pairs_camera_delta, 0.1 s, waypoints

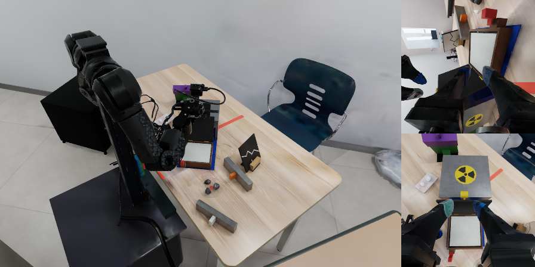R -10 -92 1025, 9 -5 100, 99 7 -8, 36. L -95 36 1057, 89 45 10, -40 64 65, 22. Camera 825, 0 -73 -68

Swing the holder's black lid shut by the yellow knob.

R: position x=+0 y=-1 z=+1 rotation rx=-0.3 ry=+0.2 rz=+0.1 grip=+1 | L: position x=-2 y=+1 z=+2 rotation rx=+0.3 ry=-0.5 rz=+0.4
